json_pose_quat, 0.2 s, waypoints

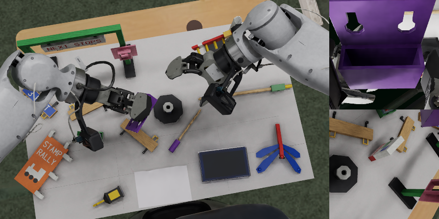R 422 -51 248, -29 80 -52, 61 58 54, 114. L 397 56 263, -34 -77 -54, 33 44 -84, 69. Camera 225 27 1186, 17 -3 -99, -17 -98 0
{"right": {"position": [0.422, -0.051, 0.248], "rotation": [0.283, -0.228, -0.841, -0.399], "gripper": 0.114}, "left": {"position": [0.397, 0.056, 0.263], "rotation": [0.069, -0.234, -0.845, 0.476], "gripper": 0.069}}

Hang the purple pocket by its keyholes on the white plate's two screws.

{"right": {"position": [0.423, -0.057, 0.255], "rotation": [0.310, -0.276, -0.808, -0.418], "gripper": 0.115}, "left": {"position": [0.407, 0.080, 0.273], "rotation": [0.062, -0.200, -0.843, 0.496], "gripper": 0.044}}
